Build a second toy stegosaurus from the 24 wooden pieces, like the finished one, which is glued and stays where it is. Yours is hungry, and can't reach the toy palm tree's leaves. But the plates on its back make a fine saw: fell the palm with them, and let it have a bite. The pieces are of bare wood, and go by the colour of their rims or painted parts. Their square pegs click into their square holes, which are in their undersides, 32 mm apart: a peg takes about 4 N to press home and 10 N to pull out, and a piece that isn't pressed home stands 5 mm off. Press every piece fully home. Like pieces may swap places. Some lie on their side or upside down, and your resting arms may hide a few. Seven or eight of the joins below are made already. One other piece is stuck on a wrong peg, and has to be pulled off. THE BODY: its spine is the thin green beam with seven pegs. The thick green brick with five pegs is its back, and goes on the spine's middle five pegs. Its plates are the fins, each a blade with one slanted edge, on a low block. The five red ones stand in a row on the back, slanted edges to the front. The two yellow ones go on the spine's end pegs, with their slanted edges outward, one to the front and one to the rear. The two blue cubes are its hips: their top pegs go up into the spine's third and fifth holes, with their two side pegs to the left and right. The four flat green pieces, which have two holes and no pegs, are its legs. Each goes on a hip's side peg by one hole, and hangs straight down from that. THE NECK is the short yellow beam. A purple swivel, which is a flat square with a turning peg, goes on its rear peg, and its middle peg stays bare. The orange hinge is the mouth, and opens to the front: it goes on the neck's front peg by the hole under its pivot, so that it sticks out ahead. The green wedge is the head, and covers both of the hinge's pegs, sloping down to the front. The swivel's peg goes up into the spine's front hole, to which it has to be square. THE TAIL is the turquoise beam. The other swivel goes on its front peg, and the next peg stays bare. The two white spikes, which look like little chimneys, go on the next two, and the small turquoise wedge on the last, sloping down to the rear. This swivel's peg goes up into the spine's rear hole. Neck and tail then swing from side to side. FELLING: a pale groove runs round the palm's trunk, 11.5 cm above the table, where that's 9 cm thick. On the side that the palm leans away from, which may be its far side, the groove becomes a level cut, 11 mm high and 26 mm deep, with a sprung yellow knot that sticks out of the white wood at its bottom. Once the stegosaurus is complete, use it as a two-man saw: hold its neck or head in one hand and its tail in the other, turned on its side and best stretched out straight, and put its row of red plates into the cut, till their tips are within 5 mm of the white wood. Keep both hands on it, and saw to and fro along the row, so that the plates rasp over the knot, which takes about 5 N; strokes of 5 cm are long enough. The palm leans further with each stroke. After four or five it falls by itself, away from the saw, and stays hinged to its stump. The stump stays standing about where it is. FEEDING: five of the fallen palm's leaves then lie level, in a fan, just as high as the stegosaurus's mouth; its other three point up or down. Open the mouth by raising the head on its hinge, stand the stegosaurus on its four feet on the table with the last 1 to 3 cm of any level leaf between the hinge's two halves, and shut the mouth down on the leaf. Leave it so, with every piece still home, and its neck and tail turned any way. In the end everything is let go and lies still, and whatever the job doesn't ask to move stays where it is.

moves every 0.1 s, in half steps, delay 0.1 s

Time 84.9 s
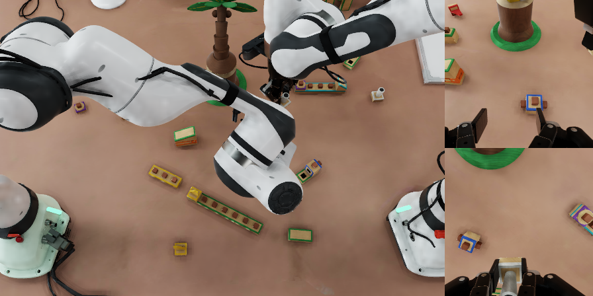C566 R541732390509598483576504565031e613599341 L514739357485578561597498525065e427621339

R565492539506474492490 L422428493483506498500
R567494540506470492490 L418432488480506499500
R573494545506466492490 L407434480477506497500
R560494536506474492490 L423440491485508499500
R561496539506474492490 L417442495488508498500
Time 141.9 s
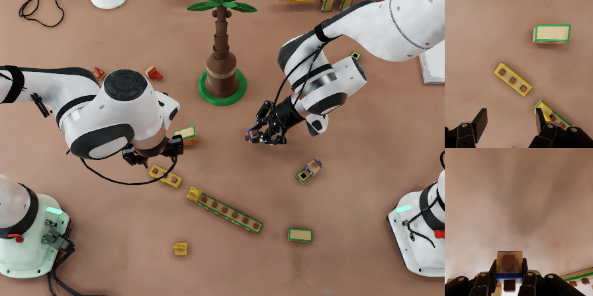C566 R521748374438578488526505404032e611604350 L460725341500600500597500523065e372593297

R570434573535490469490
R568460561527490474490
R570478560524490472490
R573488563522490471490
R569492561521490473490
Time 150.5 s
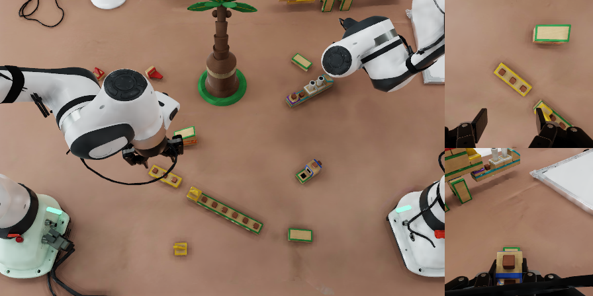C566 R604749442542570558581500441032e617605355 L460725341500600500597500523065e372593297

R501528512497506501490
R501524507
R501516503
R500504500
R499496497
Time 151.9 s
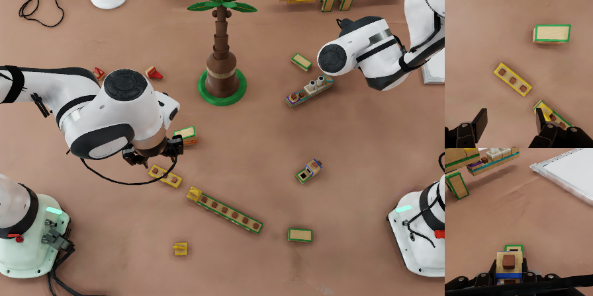C566 R603753444543571556580499439032e616608359 L460725341500600500597500523065e372593297

R506496494
R504500493
R503500495
hold
hold
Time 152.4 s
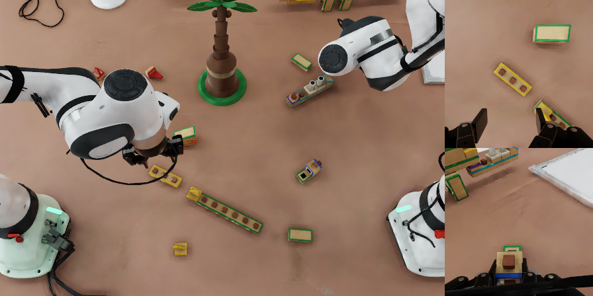C566 R604752443543571556580499439032e616607358 L460725341500600500597500523065e372593297

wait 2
R499502502
R499504502
R499506502
R499506502
R499508502
R499508502
R499510502
R499510502
R499512502
R499512502
R499514502
R498516504
R498520504
R498522504
R498522504
R498522504
R498520504
R497520505
R497520505
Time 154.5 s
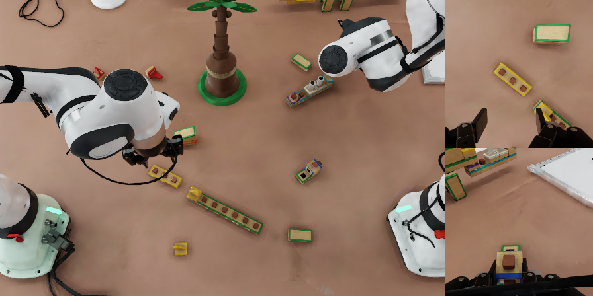C566 R604753442544571556579499439032e616607358 L460725341500600500597500523065e372593297

R496516507
R494510511
R494508511
R495508509
R495508509
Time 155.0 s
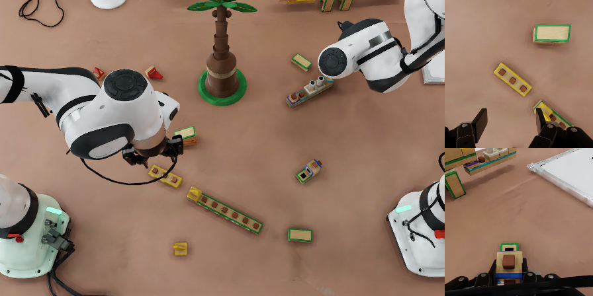C566 R604754442544570556579499439032e616608359 L460725341500600500597500523065e372593297

R496508507
R496508507
R497508505
R497508505
R496508503
R496508503
R497508501
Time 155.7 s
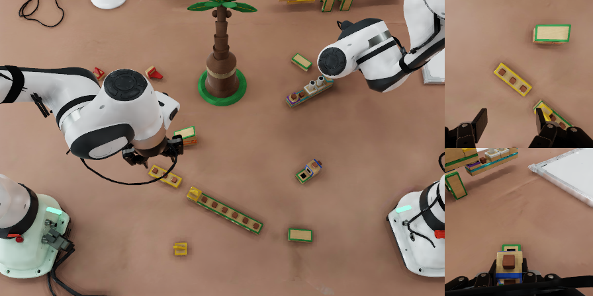C566 R604754443544570556579499439032e616608359 L460725341500600500597500523065e372593297

R499506497
hold
R501492498
R501492498
R501492498
R500504496
R500514491496500503490
R501522489
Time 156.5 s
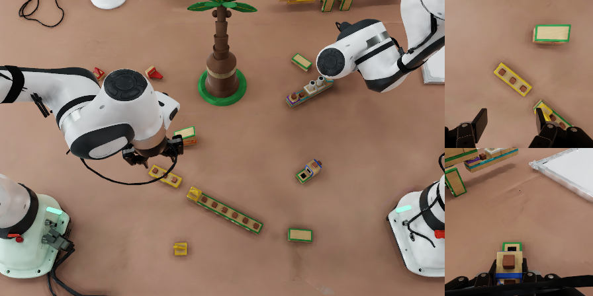C566 R604756443544570556579499439032e615609361 L460725341500600500597500523065e372593297

R501530485
R500534482495500502490
R501536480495500502490
R502534483493502501490
R502532483493502501490
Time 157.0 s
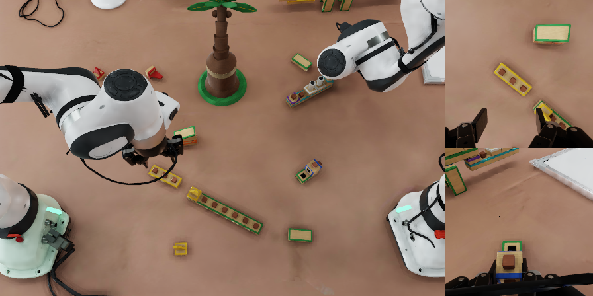C566 R603757443543571556580500440032e615610361 L460725341500600500597500523065e372593297

R502522488495502502490
R502512492497500501490
R503510495
R503508499500500500490
R503508499
R501508498
R503510499
R504510497
R504510497
R504510497
R504510497
R504508497
R504510497
R504508497
R504510497
R504510497
R504510497
R504504497
R504500497
R504500497498500499514
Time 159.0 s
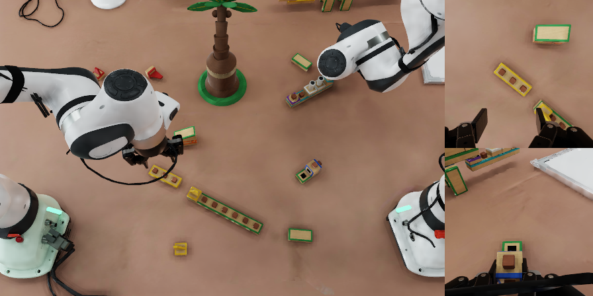C566 R603757443543571557580500440032e615610361 L460725341500600500597500523065e372593297

R504500497498500499510
R504500497498500499510
R504498497498500499506
R504496500
R503494499
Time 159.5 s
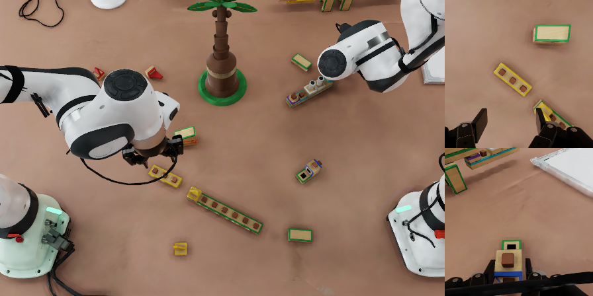C566 R603757443542571556580500440042e615610361 L460725341500600500597500523065e372593297

R503494499
R503494499
R503494499
R503494499
R501494498
R501494498
R496486491
R489476483
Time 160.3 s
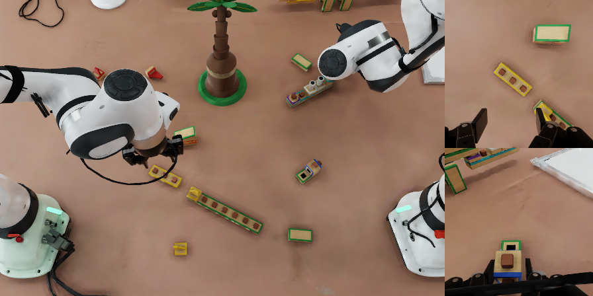C566 R604757443542571556580499440042e615609361 L460725341500600500597500523065e372593297

R478456468
R466438453
R462398457490502511500
R466362466479504518500
R448346486472504528540
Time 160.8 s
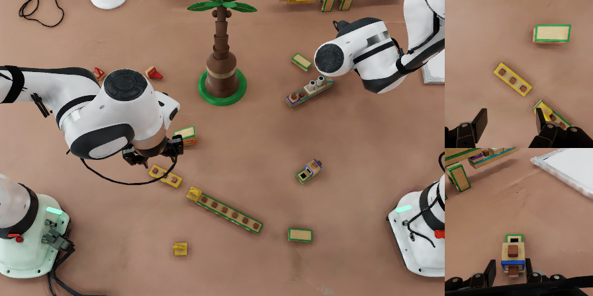C566 R599751439542575552579498439042e617606356 L460725341500600500597500523065e372593297

R434342501468504535540
R420386505472502532540
R410434507473502529526
R401474511474502524512
R425500510480502517500
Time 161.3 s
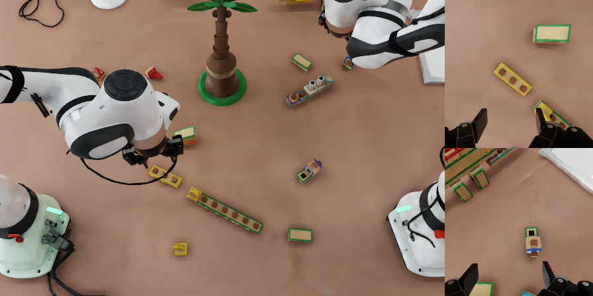C566 R584726440524591533578502437082e623597342 L460725341500600500597500523065e372593297

R429528515478504516500
R427554518475506516500
R419570521470506518500
R432562521476504512500
R442574519475504514500
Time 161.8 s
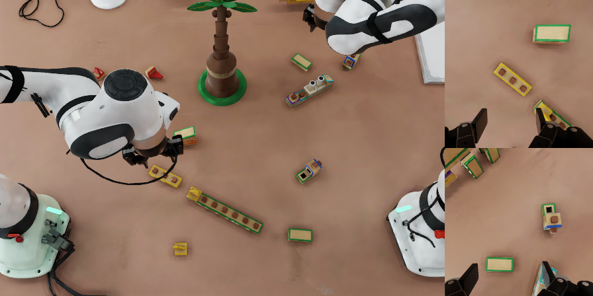C566 R572731442514597521577503436082e621600348 L460725341500600500597500523065e372593297

R452578513475504514500
R459578510475504514500
R463572510477504513500
R464562508482504513500
R468554506484504509500
